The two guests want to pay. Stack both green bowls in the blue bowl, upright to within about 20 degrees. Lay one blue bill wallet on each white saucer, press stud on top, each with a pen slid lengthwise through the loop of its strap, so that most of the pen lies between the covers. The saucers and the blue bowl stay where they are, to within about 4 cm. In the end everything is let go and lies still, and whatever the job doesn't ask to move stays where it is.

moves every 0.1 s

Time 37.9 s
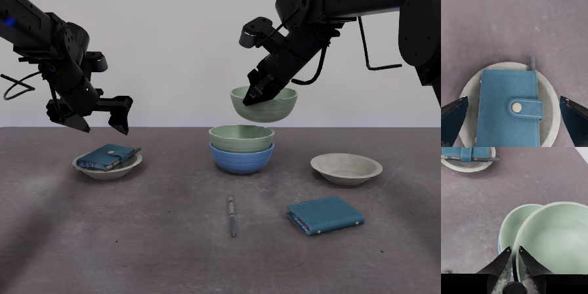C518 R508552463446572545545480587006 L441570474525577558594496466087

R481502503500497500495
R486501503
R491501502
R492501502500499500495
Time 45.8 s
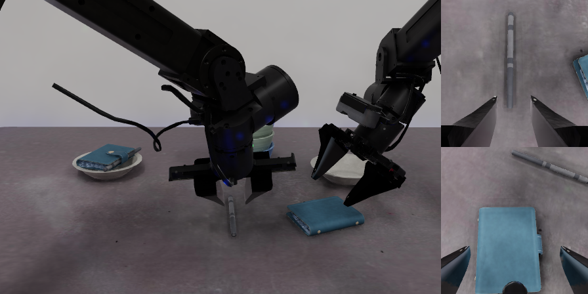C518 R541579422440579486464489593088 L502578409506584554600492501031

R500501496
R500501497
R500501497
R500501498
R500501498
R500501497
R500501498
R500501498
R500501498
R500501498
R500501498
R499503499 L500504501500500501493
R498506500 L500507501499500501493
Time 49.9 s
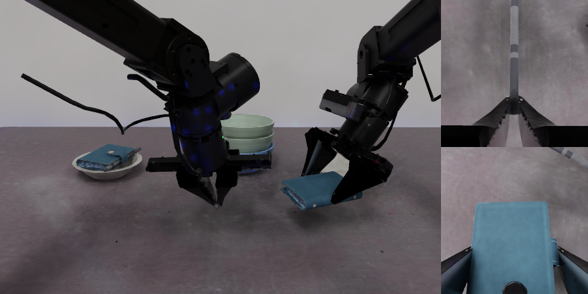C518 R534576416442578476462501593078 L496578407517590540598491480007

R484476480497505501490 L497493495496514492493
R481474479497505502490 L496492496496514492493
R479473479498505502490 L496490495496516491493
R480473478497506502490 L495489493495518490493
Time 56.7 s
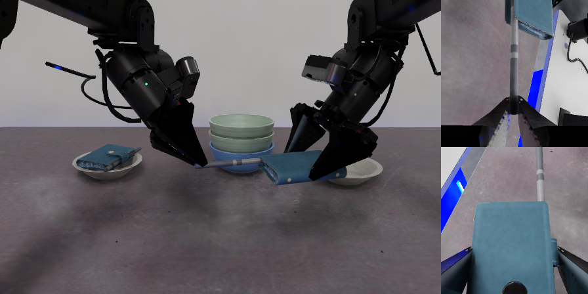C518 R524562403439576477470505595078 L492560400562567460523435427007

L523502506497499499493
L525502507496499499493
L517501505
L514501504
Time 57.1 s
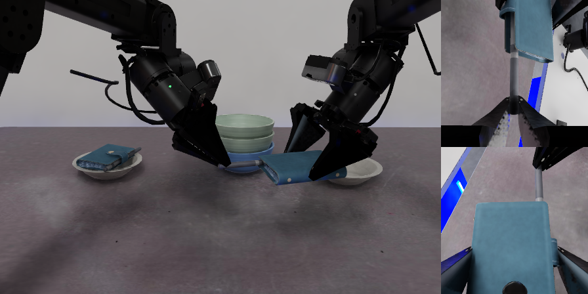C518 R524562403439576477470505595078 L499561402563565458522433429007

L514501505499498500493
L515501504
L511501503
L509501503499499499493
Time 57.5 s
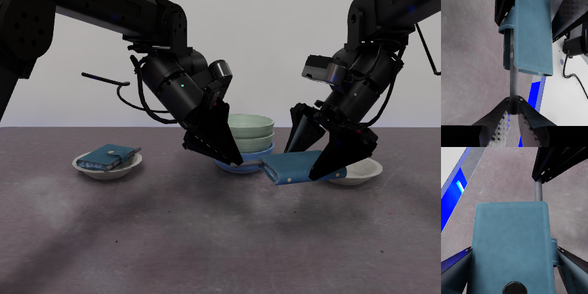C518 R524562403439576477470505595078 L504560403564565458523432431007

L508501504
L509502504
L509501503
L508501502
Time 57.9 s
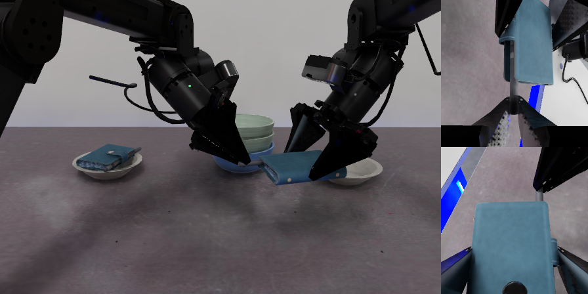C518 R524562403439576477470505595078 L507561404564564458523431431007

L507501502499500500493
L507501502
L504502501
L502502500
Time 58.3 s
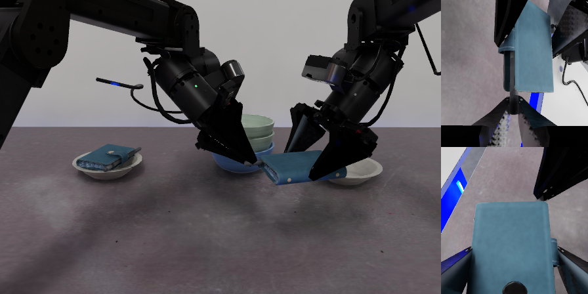C518 R524562403439576477470505595078 L509561405564564458522431431007

hold
hold
L500501500499499501515
L500501500499499501515
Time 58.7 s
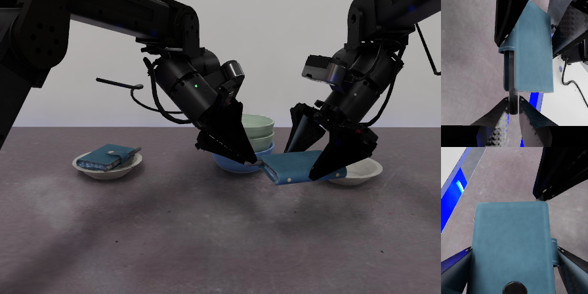C518 R524562403439576477470505595078 L508561405564564457523431431014

L500501500499499500512
hold
L495500500
L490499500
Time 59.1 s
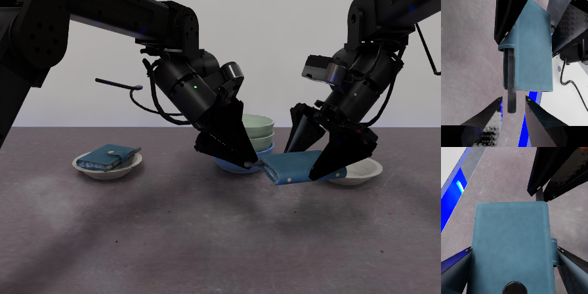C518 R524562403439576477470505595078 L508561404565563457523430432021

L484497499500498499500
L480495498499496498500
L486496497497492495529
L495498497495488492529
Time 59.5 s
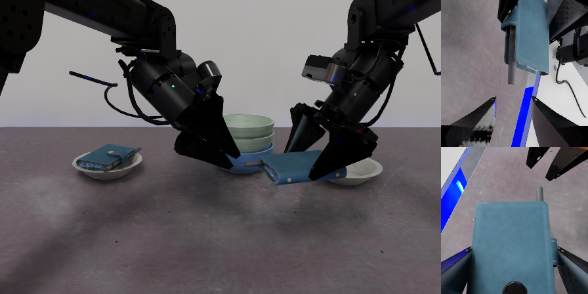C518 R524562403439576477470505595078 L502560402570559459526426437040

L503500498493485490517
L506500500493483489500
L507499501493482489500
L508498502493482489500
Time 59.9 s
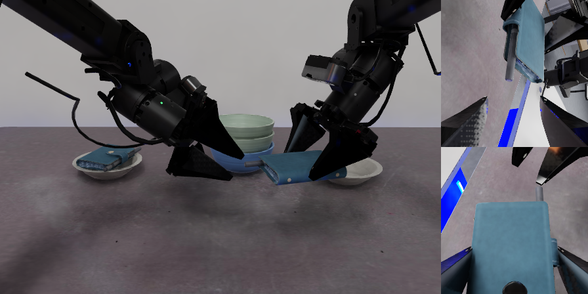C518 R524562403439576477470505595078 L503561400584546469528417452049

L508498503493482489500
L508497502493482489500
L509496502493482489500
L509495503493481489500
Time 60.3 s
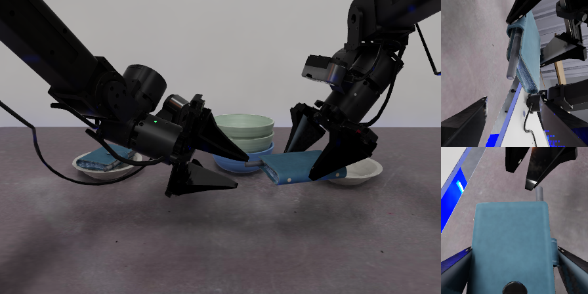C518 R524562403439576477470505595078 L505562398593532484526409468049

L508495504494480489500
L507495505494480489500
L506494505494480489500
L506493505494480488500
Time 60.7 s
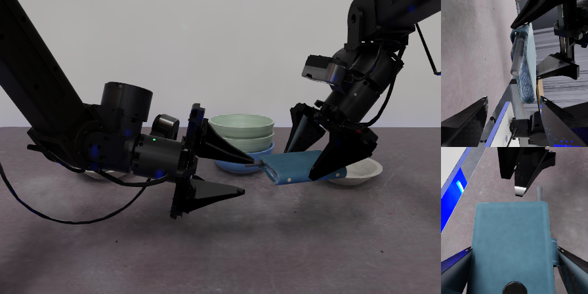C518 R524562403439576477470505595078 L507562397598521502521404483049

L505494504493479488500
L504494504493479488500
L503493504494480488500
L503493504494481489500
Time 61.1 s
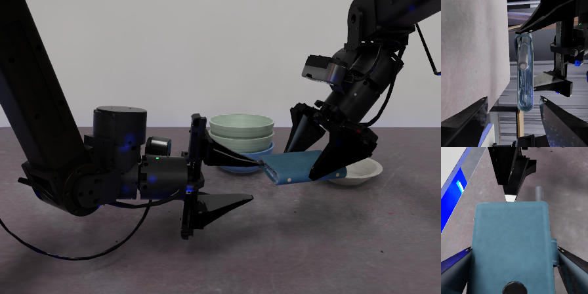C518 R524562403439576477470505595078 L509563396597511522512401497049

L501493504496485491500
L499493505498488493500
L498494505500492495500
L498495505501495497500
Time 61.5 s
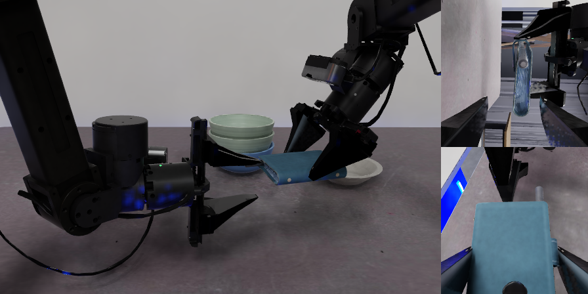C518 R524562403439576477470505595078 L510562396595506531506400502049

L498495504501497498500
L497496503501497499500
L497496503501497499500
L498497504501497499500
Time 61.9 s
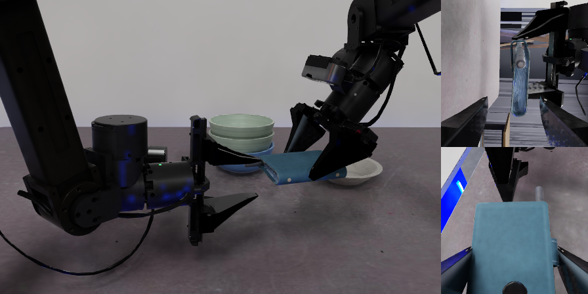C518 R524562403439576477470505595078 L510562396595505532505400502049

L498498503
L498497503
L498497503
L498497503
L498497503
L497497503
L497497503
L498497503
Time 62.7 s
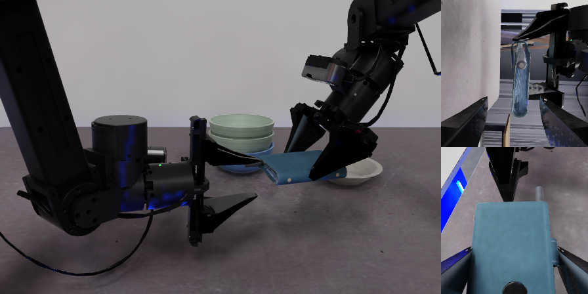C518 R524562403439576477470505595078 L510562396594506532505400502049

L499497503
L499497503
L502498502501500499500
L505499501501501499500
L511497503
L515494505502502498500
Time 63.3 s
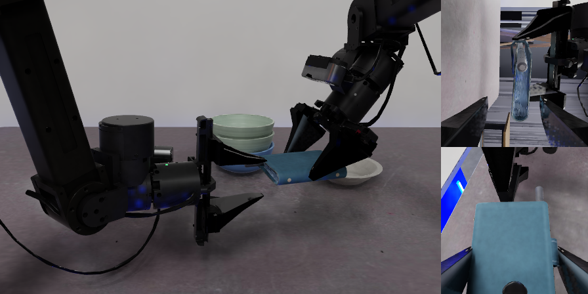C518 R524562403439576477470505595078 L513562397595505531505400501049

L517494507502501498485
L517497507502501498485
L516498506502501498490
L513498507
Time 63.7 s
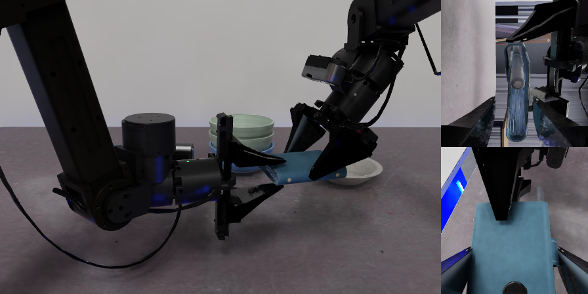C518 R524562403439576477470505595078 L520561399596503528503400499034

L509497505502500498500
L506497504
L502498503
L500497502
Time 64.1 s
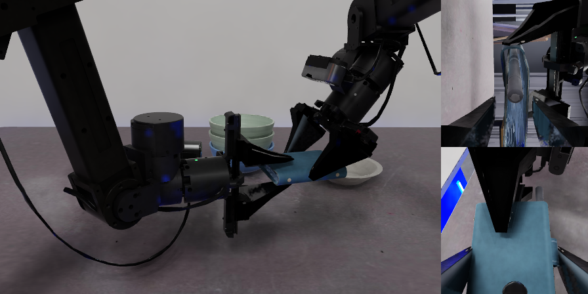C518 R524562403439576477470505595078 L522561399596502527502400499034

L499498502501499499472
L499498502501499499472
L499498502501499499484
L499499501500499500495
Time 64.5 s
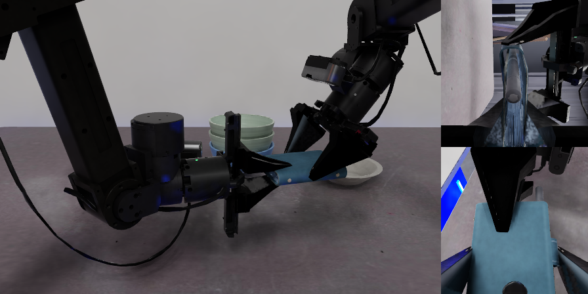C518 R524562403439576477470505595078 L522561399596501527502400498012

L499499502500499500495
L499499502500499500495
L499499501
hold
R499500500500500500514 L499499501
R499500500500500500512 L499499502
R499500500500500500509 L499499501
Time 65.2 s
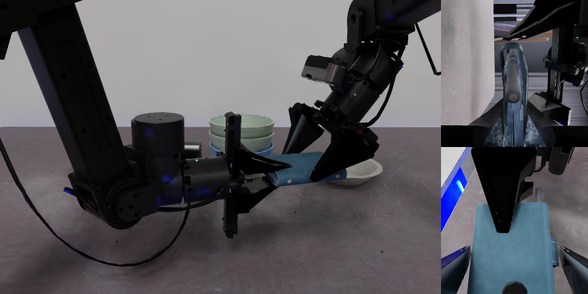C518 R524562403439576477470505595088 L522561399596502527503400499012

L499497501
R500496500 L499497501
R500492500 L499497501
R503485499502501500500 L500498501
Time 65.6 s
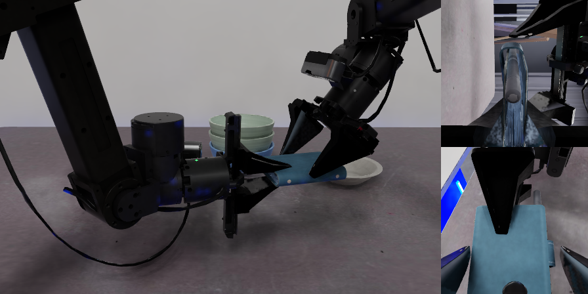C518 R524560404439576478470504595088 L522561399596502527503400499012

R505481498503502501500 L500497501
R505485498502502500500 L500497501
R507490498504503500500 L500498501
R509492498505504501500 L500498501
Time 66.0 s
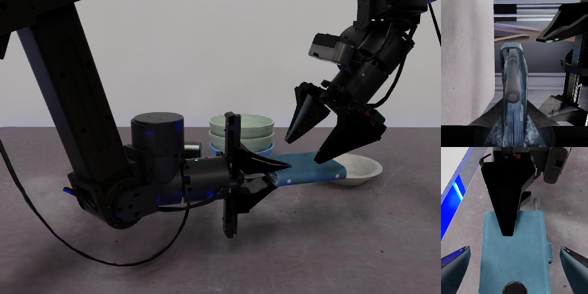C518 R525555403437576484473498596088 L522561399596502527503400499012

R510492499506504501500 L500498501
R508494500505503500500 L500498501
R506495500504502500500 L500498501
R504498500503502500500 L500498501
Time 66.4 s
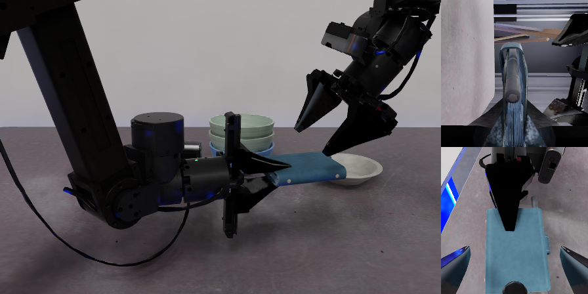C518 R528551402436576491476492597088 L522561399596502527503400499012

R506499500503502500500 L500498501509499501490
R506498500504502500500 L500498501516500503490
R507496500505502500500 L500499500520500505490
R505498500503502500500 L500499500515500504490
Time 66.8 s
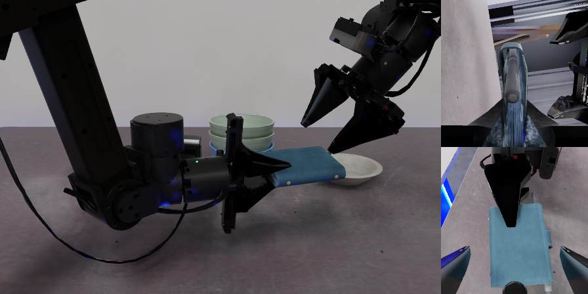C518 R530550402435576496479487597088 L522561400596501528506402483012

R503500501 L500499500527500508490
R501502501 L500499500542500512490
R501502501 L500499500555499517490
R501502501 L500499500561499518490
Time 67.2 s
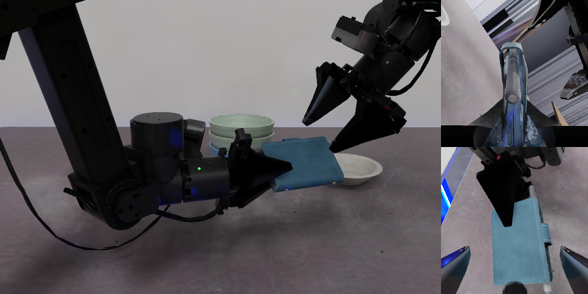C518 R530549402435576496479487597088 L522561400596501528519425437012

R501502501 L500499500563500519490
R501502501 L500500500564500520490
R501502501 L500500500564499520490
R501502500 L500500499564499520490
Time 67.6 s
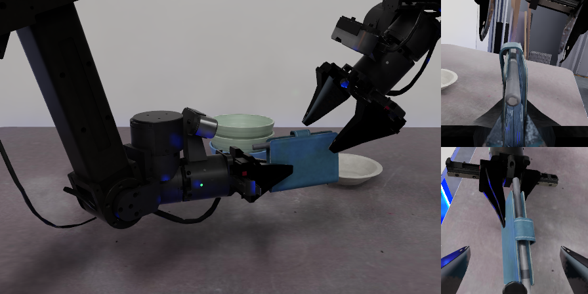C518 R530550402435576497479487597088 L522560400596500528528497404012

R501502500 L500501499563500520490
L500501499563500520490
L500501499563500520490
L500501499563499520490
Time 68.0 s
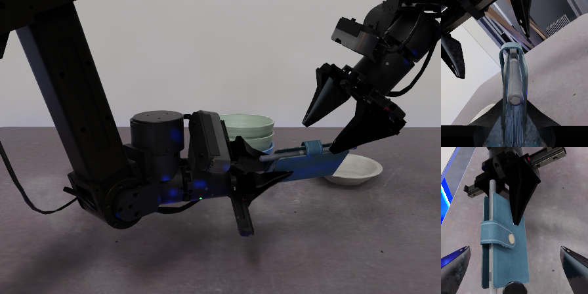C518 R530550402435576497479487597088 L522560400596500528519572433012

L500502499559499518490
L500502499556500517490
L500501500545500514490
L500501500535500512490
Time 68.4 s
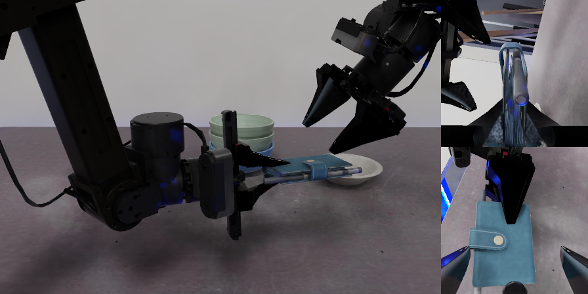C518 R530550402436576497479487597088 L522560400596499527503600491012

L500502500519500507490
L500502500507500503490
hold
hold
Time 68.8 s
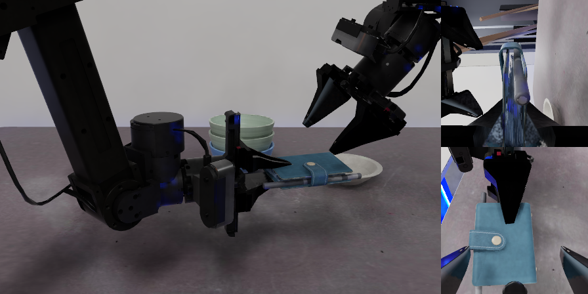C518 R530550402436576497479487597088 L522560400596500527499600504012

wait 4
R499501498 L500501499
R497503495498500500500 L501500499500500500490
R494507493496499499500
R492510491494498499500
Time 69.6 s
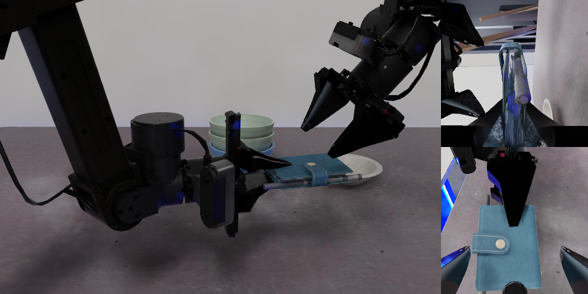C518 R529552400436577494479490597088 L522561400596500527499600503012

R492515493493498499500
R492518495492498499500
R493517497493498499500
R494515497494498499500
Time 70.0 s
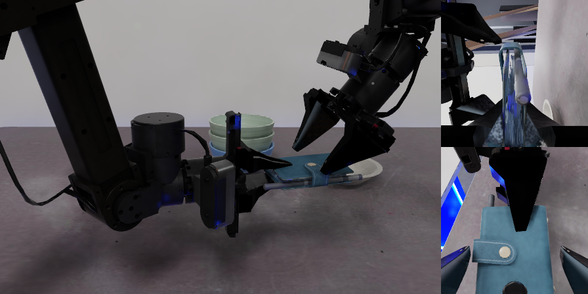C518 R526558399438577486476499597088 L522561400596500527499600503012

R496512498495498499500
R497511498495498499500
R498507499496499499500
R498504499
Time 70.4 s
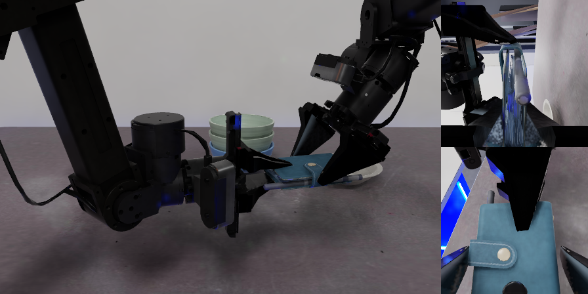C518 R526561398439577481475504597088 L522561400596500527499600503012

R499501499
hold
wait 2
R499501499499499500479
R499500499499499500479
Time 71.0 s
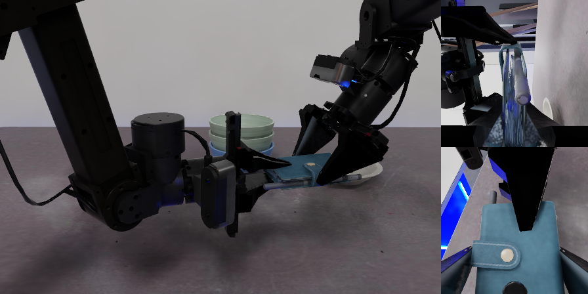C518 R526562398439577480475505597079 L522561400596500528499600503012

R499500500500500501488
R499499500500500501490
R499499500500500501490 L500499498500501500533
R499499500500500501490 L500499498500501500533
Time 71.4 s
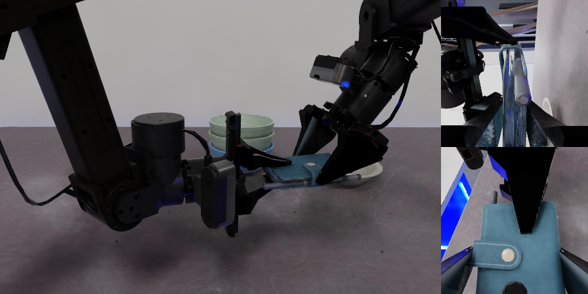C518 R525562398439577480475505597078 L522560400596500528499600503028

L500499499500501500525
L500501500500500500506
hold
L499501501
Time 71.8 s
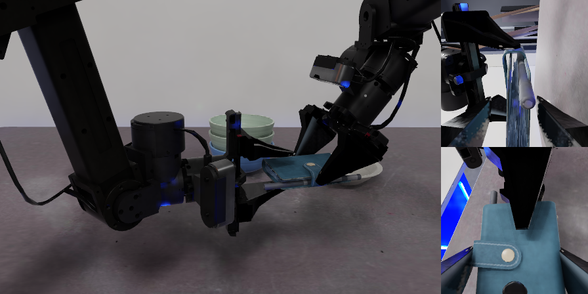C518 R525562398439577480475505597078 L522560399596499527500600504043

L494502500
L490502499
L479502496
L470501494499498501500
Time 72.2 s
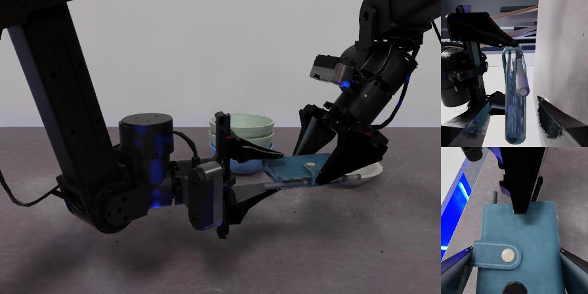C518 R525562398439576480475505597078 L517560398596500527499600504043

R500497503500501500490 L464498496496495501540
R502496505500503500490 L461496501494492500540
R502496504 L474499503494494500532
R505497512500507500490 L474500506491492501513
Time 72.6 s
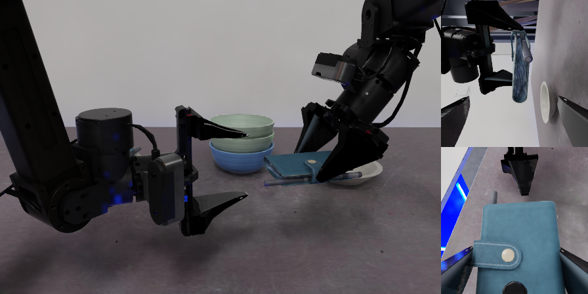C518 R526561399438576482478505597078 L505558398594500533500600499085

R509497522500512501490 L468499508488488502500
R507498520500510501490 L473500508490489502500
R509502524499513501490 L472502510489488502500
R511504530499516502490 L467501510487487502500
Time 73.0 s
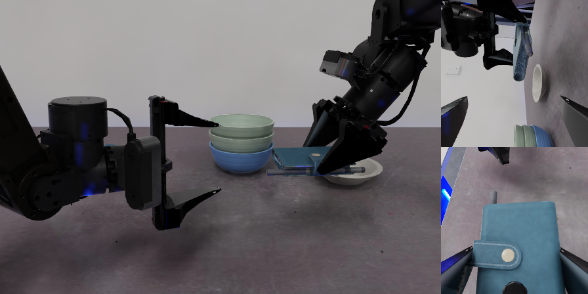C518 R530561407435575491492506600078 L495555400589505545499599489087

R510504527500514501490 L472500509489489501500
R511504528501515501490 L472502509488488502500
R512504531500517501490 L466502509486486502500
R511504527500514501490 L472502508488488502500
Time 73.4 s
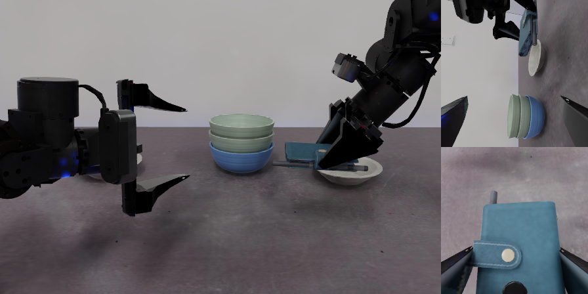C518 R535563417434575504512506599078 L484552403582512556501598478087

R512505528500515501490 L471504508487489502500
R513504533500517502490 L466501508486487502500
R510504529501514501490 L472499507489489501500
R512504530500515501490 L472501507489489501500
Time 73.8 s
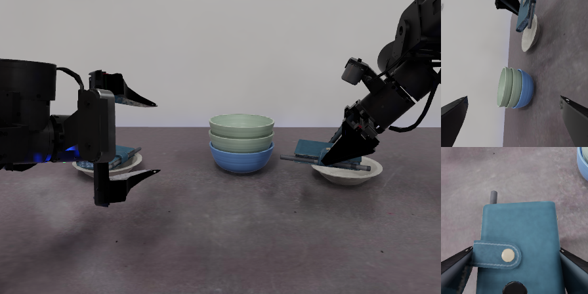C518 R539565427434573515530507595078 L473551406573521565503594466087

R514504534500518501490 L466499509487487501500
R512504529501515500490 L473497507490489501500
R514504531501516500490 L472499506489489501500
R516505535501518500490 L466498507487487501500
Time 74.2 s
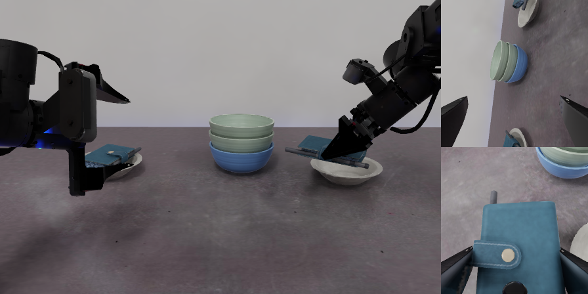C518 R543567436436572527547509588078 L463550409563530571507589456087

R513505530501515499490 L472497506490489500500
R515504531501516499490 L472498505490489501500
R517504536501519500490 L467497506488487501500
R514504531501515500490 L472496505491489501500
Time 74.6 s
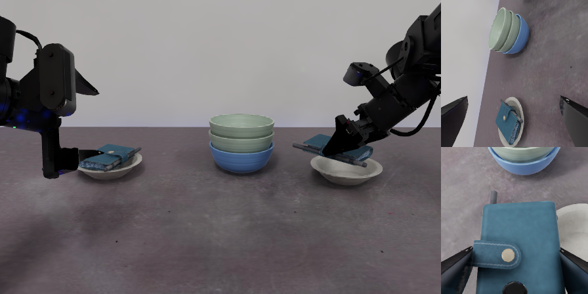C518 R548570446442572538563510577078 L452547412552539576513584447087

R515504531501516500490 L472498504490489500500
R516503532501517500490 L470498505489489500500
R515503531502516499490 L473496505490489500500
R513502527502514499490 L479499502491492500500
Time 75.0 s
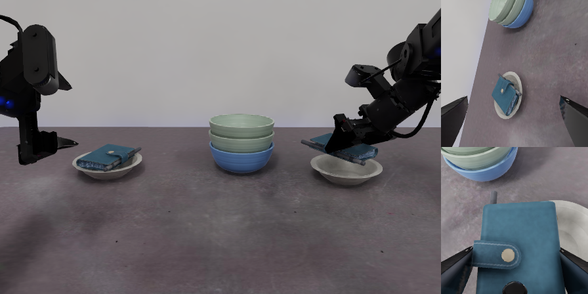C518 R553572455449572547575512565078 L442546415542548577520578440087

R511501525502512499490 L481499502492493501500
R511501522502510499490 L483498502494493501500
R510501519502509499490 L486499501495494501500
R509500516502508499490 L488500501496495500500
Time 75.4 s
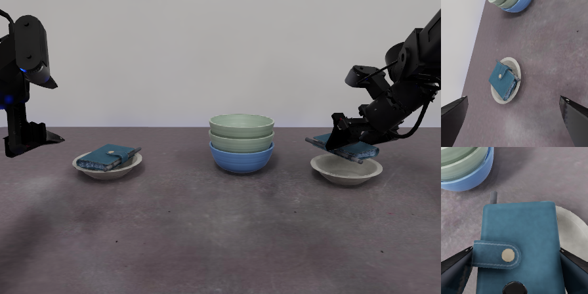C518 R555573460453572551581513557078 L437545416537553576523574437087

R507500514502507498490 L490500501497496500500
R507499514502506498490 L491499501497497500500
R507499514502506498490 L491498501497497500500
R507500514502506499490 L492498500497497500500
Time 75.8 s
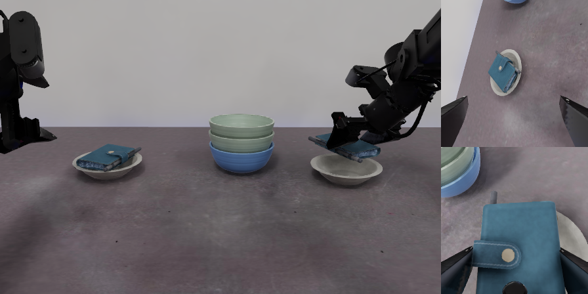C518 R557573463456572554585513552078 L434545416534556576525572436087

R507500513503505499490 L493499500497497500500
R506499510503504498490 L496500500
R504498508503503498490 L497500499
R504498507502502498490 L498500499
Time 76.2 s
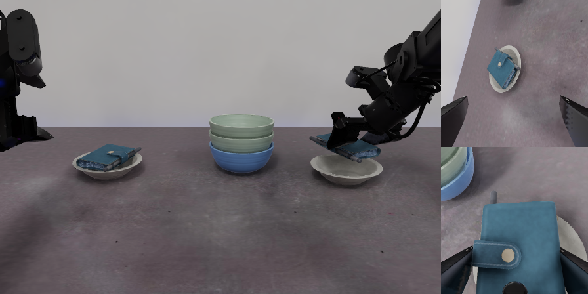C518 R557574465457572555586513550078 L433545416532557575526571435087

R504498506502502498490 L498500499
R504498506502502498490 L498499499
R504499505502502498490 L498499499
R504499505502502498490 L498499499
R504499505502502498490 L498499500
R504499505502502498490 L498499500
R504499505502502498490
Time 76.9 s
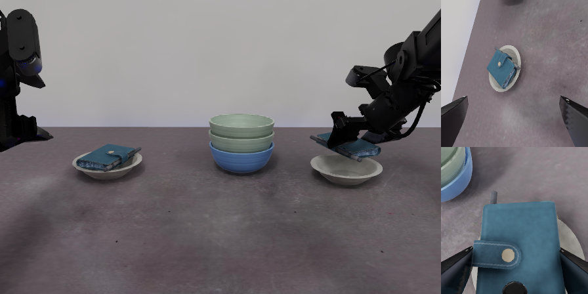C518 R558573465458572556586512549078 L433545416532557575526571435087

R503499504
R502499503
R501500502
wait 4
R500502501
